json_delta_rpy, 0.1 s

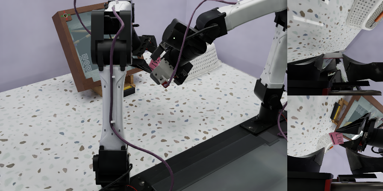R 262 -62 200, 75 9 -65, 54 47 70, 80. L 319 -41 180, 9 -51 -85, 42 -76 50, 67. Camera -515 570 654, 71 -49 -51, -57 -82 0

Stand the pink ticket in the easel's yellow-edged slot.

{"right": {"position": {"x": 0.0, "y": -3.2, "z": 0.8}, "rotation": {"roll": 3.2, "pitch": 0.9, "yaw": -1.6}, "grip": 0.93}, "left": {"position": {"x": 6.3, "y": 3.0, "z": -3.6}, "rotation": {"roll": 2.2, "pitch": -2.2, "yaw": -0.6}, "grip": 0.58}}
